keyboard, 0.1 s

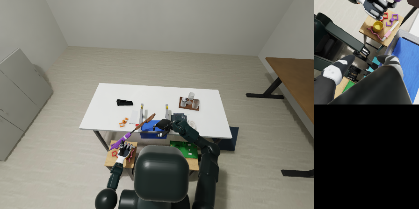R 10 902 466, -51 83 -22, -43 -3 90, 37, tips 9 68 189, 24 123 187, 7 87 132, -14 98 127, -34 112 121. L -224 988 454, 4 -84 55, 26 54 80, 29, tips 10 99 184, 1 136 195, 15 94 146, 37 102 140, 57 114 132. Camera 1134, 2 78 62, 100 -2 0

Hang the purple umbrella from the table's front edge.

R> a5 r3 s2 q2 j2 x3 L> d14 f2 s3 e1 l2 x19
